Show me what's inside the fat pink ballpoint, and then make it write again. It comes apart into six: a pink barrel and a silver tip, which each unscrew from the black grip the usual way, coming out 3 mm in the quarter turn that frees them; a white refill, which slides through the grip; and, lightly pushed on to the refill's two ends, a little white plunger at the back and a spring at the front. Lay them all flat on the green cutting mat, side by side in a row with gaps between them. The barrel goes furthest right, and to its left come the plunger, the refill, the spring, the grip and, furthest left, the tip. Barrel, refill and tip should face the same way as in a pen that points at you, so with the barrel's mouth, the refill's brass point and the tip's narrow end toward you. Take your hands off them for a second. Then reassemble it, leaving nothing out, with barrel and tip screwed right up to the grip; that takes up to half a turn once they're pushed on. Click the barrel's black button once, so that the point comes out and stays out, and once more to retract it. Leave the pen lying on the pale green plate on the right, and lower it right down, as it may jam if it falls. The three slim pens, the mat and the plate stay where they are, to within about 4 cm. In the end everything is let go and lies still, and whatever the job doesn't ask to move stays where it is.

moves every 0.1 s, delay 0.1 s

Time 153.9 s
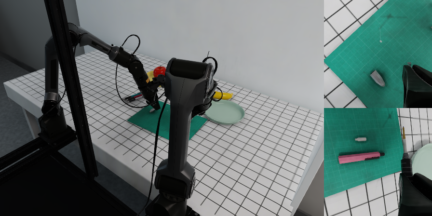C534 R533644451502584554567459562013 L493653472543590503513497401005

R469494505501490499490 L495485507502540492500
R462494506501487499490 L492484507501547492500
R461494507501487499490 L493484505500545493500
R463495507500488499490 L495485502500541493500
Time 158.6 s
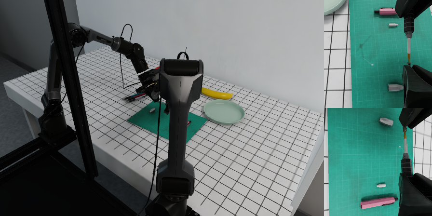C534 R508643460491583554553458573013 L493646473542584465435501424005

L511499489
L510500491
L509500492
L509500492
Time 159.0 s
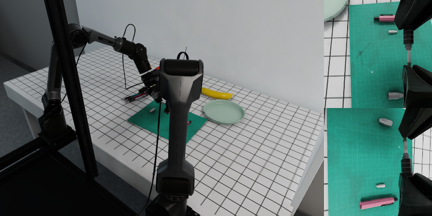C534 R508643460491583555553458573013 L496645471542584465435501424005

L508500492
L508500492
L507500494
L505500495
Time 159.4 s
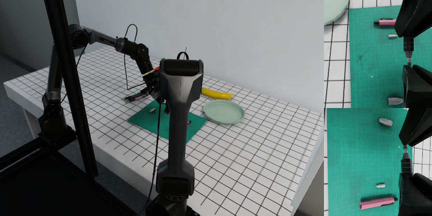C534 R508643460491583555553458573013 L498645469542584465435501424005

L504500496
L503501497
L503501497
L502501497
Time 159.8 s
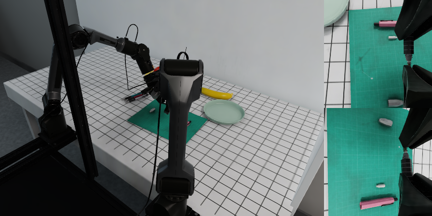C534 R508643460491583555553458573013 L499644468542584465435501424005

L502501498
L501501499
hold
L500501499500500500522
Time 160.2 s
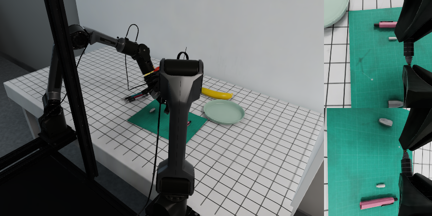C534 R508643460491583555553458573013 L499644468542584465435501424005

L500501499500500500522
L500501500500499500512
L499501502
L499501502
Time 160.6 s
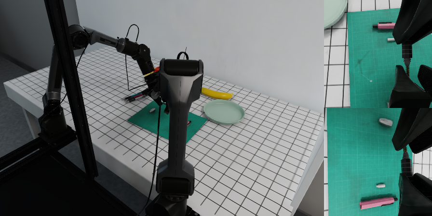C534 R508643460491583555553458573013 L499644467541584465434501425026

L499501502
R505500497 L496493504500498501500
R511499493500500499490 L493485506500496500500
R521497496501497493490 L489484508500488500500
R530494500502495489490 L487486510500481500500
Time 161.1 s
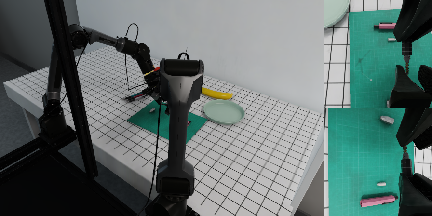C534 R509644459491584554552458574013 L499644467542584466436501423026

R542489510503490480490 L485497511499469500500
R552486518505486472490 L486505514500459499500
R539488516504489478490 L487510515500452499500
R523493510503494487490 L488512513501449498500
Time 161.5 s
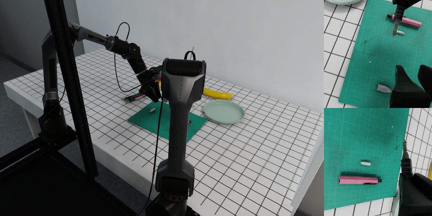C534 R522642461503583555534447578013 L493642471550585482469499405026

R509496505502498495490 L489511512501453498500
R504497504 L493506510501464497500
R504497504 L493504509501468497500
R504497504 L496501507501475497500
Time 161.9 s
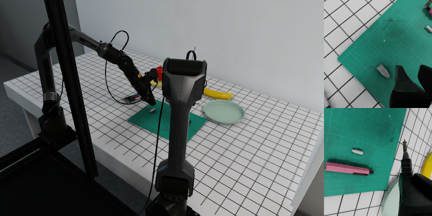C534 R525641462506582556528444578013 L489648474551586509518500402026

R503498503 L494504507501471497500
R502498502 L495503507502476497500
R501499501 L492508508501467497500
L488518509501463499500
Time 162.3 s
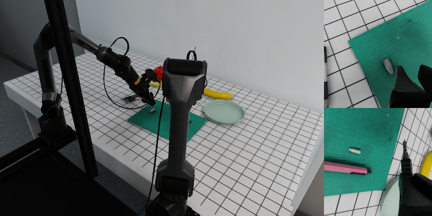C534 R526641463507582557528443578013 L487649476548584526548500412026

L485528510500459500500
L488521509501472501500
L492510507502485501500
L497501504502496501500
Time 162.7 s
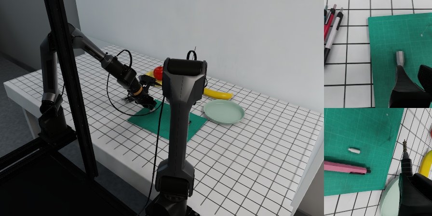C534 R526641463507582557527443578013 L484655477537584540576499434026

L499499503
L499499502
L499499502
L499499502
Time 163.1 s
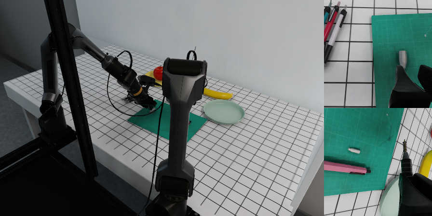C534 R526641463507582557527443578013 L483656478535584542578499437026

hold
hold
hold
hold
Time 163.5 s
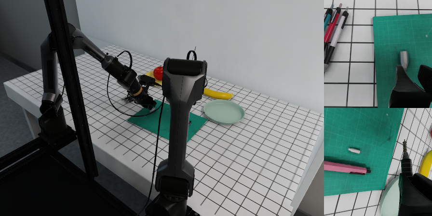C534 R526641463507582557527443578013 L483656478534584543578500437026

L506506505
L510513509
L512516512
L512516512
L510512508
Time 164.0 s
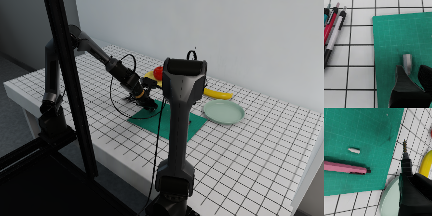C534 R526641463507582557527443578013 L484660480532584544577503437026

L508509504
L506506502
L505505502
L504503502
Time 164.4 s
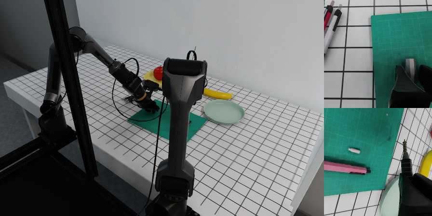C534 R526641463507582557527443578013 L486663482533584544577503437026

L503501501
L503501501
L502501501
L502500501
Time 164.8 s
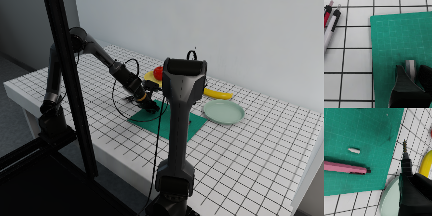C534 R526641463507582557527443578013 L486664482533583544577503437026

L502501501
hold
hold
L500500500500500500474
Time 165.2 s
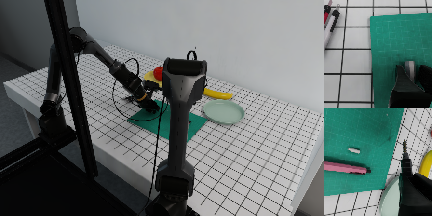C534 R526641463507582557527443578013 L487664482534583544577502437026

L500500500500500500474
L499500500500500500487
L499500500500500500487
L499500500500500500487
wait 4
R497500500499499500490 L499487499500502500490
R494499500499498500490 L499474499500504499490
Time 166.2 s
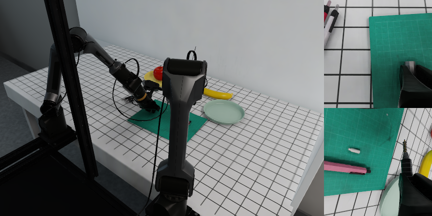C534 R526641463507582557527443578013 L487664482535583543577501436013

R492499500 L499469497498513496490
R490500499499497501490 L499470496496520493490
R488501499499497501490 L498482492493526492490
R490501499499497501490 L502487492495524491490
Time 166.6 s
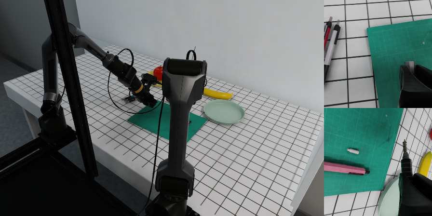C534 R525640463507581558525443578013 L486656482543583535567496426013

R489500498 L501493491495520493490
R492500498 L501495492496516494490
R493501498 L503493493497514494490
R495500497 L506490498499512492490
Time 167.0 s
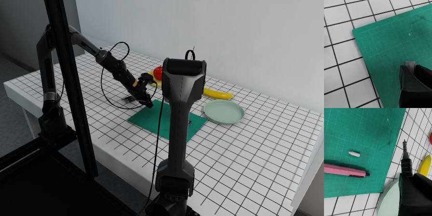C534 R523640464505581558523443578013 L485655479552583519551488415013

R490500497499498501490 L502492499499513493490
R491500497 L502493499498515493490
R492500497 L504490498498515491490
R489500497499498502490 L504488492495528487490
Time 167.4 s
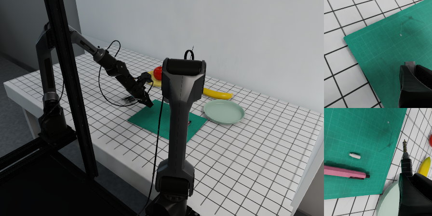C534 R522640464505581558522443579013 L485654479560579507535482408013

R483499497499496502490 L502488488492539484490
R478498497499495502490 L501488483490548481490
R474498497499493501490 L503486481490548481490
R472497496499493501490 L503485482491545481490
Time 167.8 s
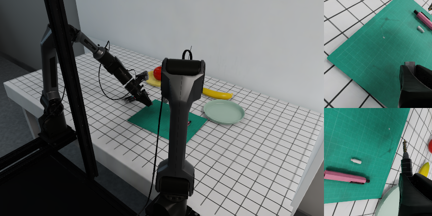C534 R518640464502581558518442580013 L485652478568569475495471404013

R473498496499494502490 L503486484493536485490
R474499496498495502490 L503487486495528488490
R477501497498496502490 L506488488496518492490
R479502498498497502490 L509489490497510495490
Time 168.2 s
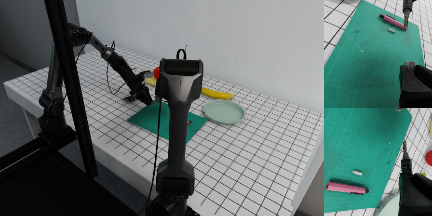C534 R512639465498581559513442580013 L486650474563558448460467415013

R482503500 L507491492498505497490
R483504501 L505492494498503497490
R488504500 L504493493498503498490
R493503499 L503493493498503498490
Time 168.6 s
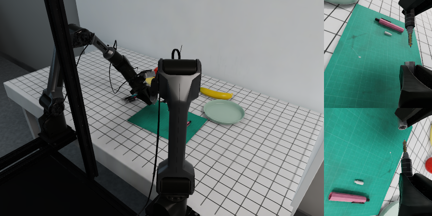C534 R506640466496581558511443581013 L487649474561555443453467418013

R496501499 L503494493498503498490
R497501499 L503494493498503498490
R497501499 L503495494499502498490
R497501499 L502496497
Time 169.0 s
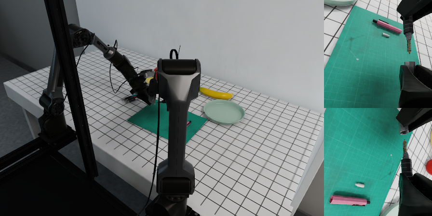C534 R505640466496582558511443581013 L487648473560555442452467419013

R498501499 L502498499
L502498500
L501498500
hold
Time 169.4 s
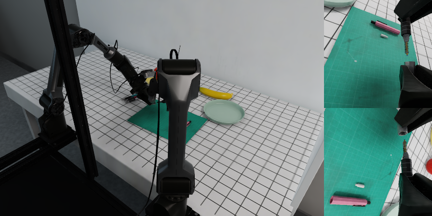C534 R505640466496582558512443581013 L488648472560554441451467419013

hold
hold
L503499501
L505498501500500499490
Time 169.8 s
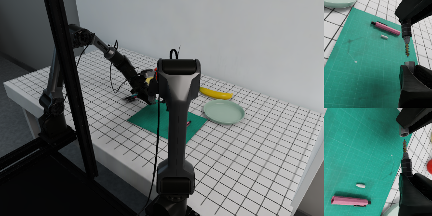C534 R505640465496582557512444582013 L488648472561554441451467419013

L507497500
L507498499
L505500499
L502501500
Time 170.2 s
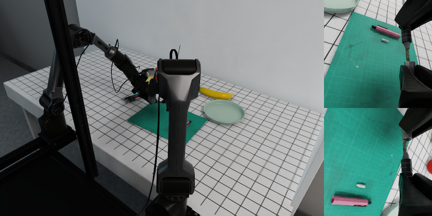C534 R505640465496582557512444582013 L490646472561553441450469419013

hold
L500502500
L501502501
L500502501
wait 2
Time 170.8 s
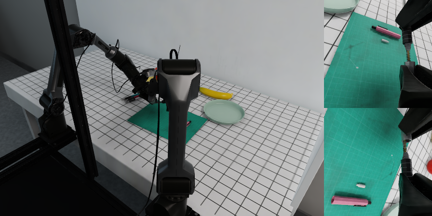C534 R505640465496582557512444582013 L490646472561553441450468419013

hold
L503500499
L506500497
L507499496
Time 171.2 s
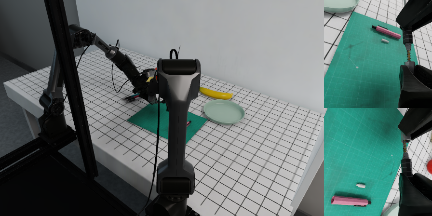C534 R505640465496582557512444582013 L490647472561553441451467419013

L508498497
L509498498
L509498499
L506499500
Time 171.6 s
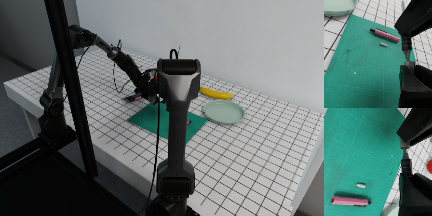C534 R505641465496582557512444582013 L493646470560553440450467420013

L504500501
L502501502
L502501502
L502501502
L502501502
L501501502
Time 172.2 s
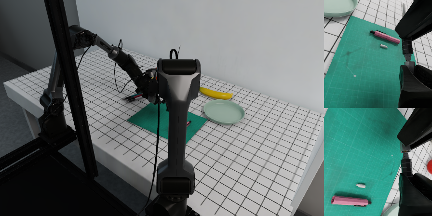C534 R504641465496582557512444582013 L494645470560553440450467420013

hold
hold
hold
hold
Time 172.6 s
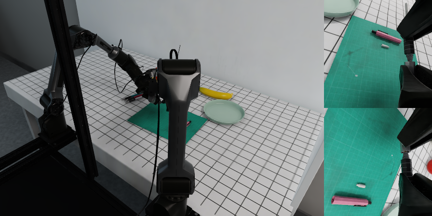C534 R504641465496582557512444582013 L494646470561553441450467420013

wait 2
L500500499
L501500499
L502499499
L502499498
L503498498
L503498498
L503498499
L503498499
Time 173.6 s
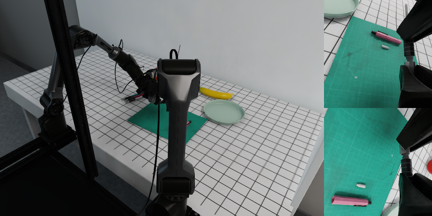C534 R505641465496582557512444582013 L495645469561553441451467419013

L502499500
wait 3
L502499500
L503498499
L504498499
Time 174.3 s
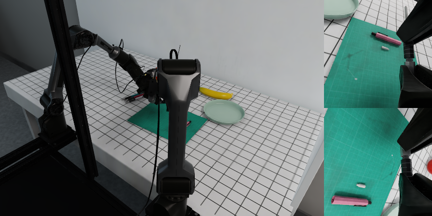C534 R505641465496582557512444582013 L495645469561553441450467419013

L505498499
L503499499
L502499499
L502499499
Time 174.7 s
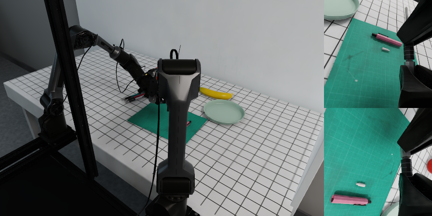C534 R505641465496582557512444582013 L496645469561553441451467419013

L502499499
L502499499
L501499499
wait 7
R499501498497504506490 L500498500508501502490
R498502497494508512490 L500496499515502504490
R498502497492512517490 L500496501522503504490
R498502498491513520490 L500495503524504503490
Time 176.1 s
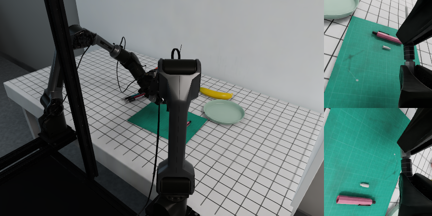C534 R505641465495583555517447583013 L496645469559558444450471418013

R497502498491513520490 L500496504525505502490
R497502498491513521490 L501496504525506501490
R497502499492512521490 L501496504525507500490
R497502499492512522490 L501496504525507500490
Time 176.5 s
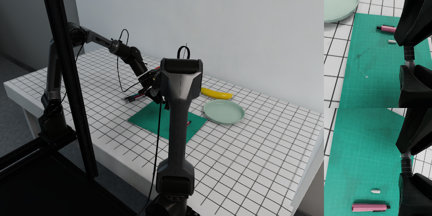C534 R505642464485586548540460583013 L496644469554574459446492416013

R496502499492511523490 L501495504524508499490
R496501499492510523490 L501495504524509498490
R496501499493509523490 L501495503524509497490
R496501498494508524490 L501496502524510497490
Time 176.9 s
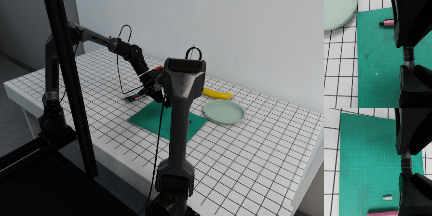C534 R505643463470584544561481577013 L497643470551583476437517425013

R496502498495508524490 L501497501523510497490
R495502498495507525490 L501497501523511496490
R495501498496507526490 L501496501523512495490
R495500498496506526490 L501496501522512494490
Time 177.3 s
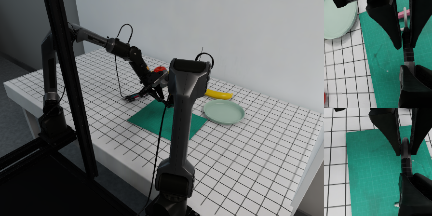C534 R504644463454577544570502571013 L498642471552585491429537440013

R495500498497505526490 L501496501522513494490
R496501497498505527490 L501496501522514494490
R497500497499503519490 L501496501516511495490
R498498498500502511490 L501497501510507497490
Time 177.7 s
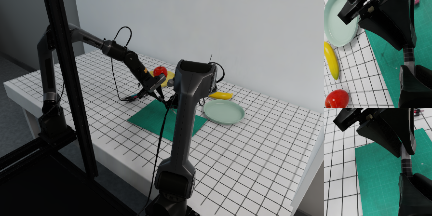C534 R503645463438564545572523566013 L498642471556583502425552459013

R499498498500500505490 L500497501505503498490
R499498498500499504490 L500497500504502498490
R499498498500499504490 L500498500503502498490
R499498498500500503490 L500498500503502499490
